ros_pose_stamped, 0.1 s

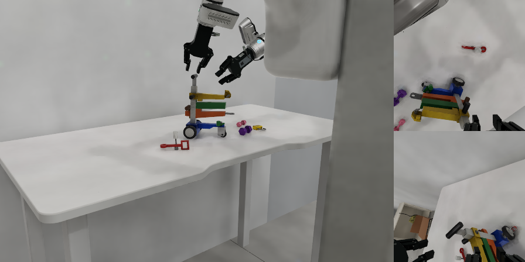R 383 -80 193, 29 77 -58, 18 -63 -75, 30. L 358 63 233, 40 1 -92, 52 82 23, 27. Camera -465 763 318, 73 -63 -26, -65 -76 0
right_pose: {position: {x: 0.3830, y: -0.0805, z: 0.1925}, orientation: {x: -0.887, y: -0.019, z: -0.172, w: 0.428}}
right_gripper: {position: 0.0305}
left_pose: {position: {x: 0.3584, y: 0.0634, z: 0.2335}, orientation: {x: 0.290, y: 0.935, z: 0.065, w: 0.193}}
left_gripper: {position: 0.0272}

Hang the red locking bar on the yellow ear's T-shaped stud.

right_pose: {position: {x: 0.3805, y: -0.0747, z: 0.1956}, orientation: {x: -0.889, y: 0.051, z: -0.142, w: 0.432}}
right_gripper: {position: 0.0309}
left_pose: {position: {x: 0.3534, y: 0.0751, z: 0.2325}, orientation: {x: 0.359, y: 0.909, z: 0.061, w: 0.201}}
left_gripper: {position: 0.0271}
